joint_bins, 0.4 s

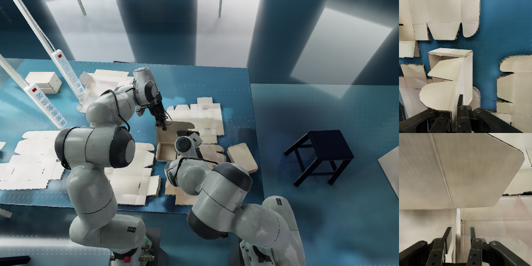R joints 93 37 -48 -131 33 170 26, 489 55 66, 43 -2 -90, -4 -100 1, 32. L joints -4 18 -3 -106 -15 111 -89, 554 185 200, -23 -21 -95, 97 -4 -22, 3. Camera -138 -7 1170, 56 0 -83, 1 -100 1

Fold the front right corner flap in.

151 118 108 118 119 122 135 96 128 128 128 128 128 128 128 1
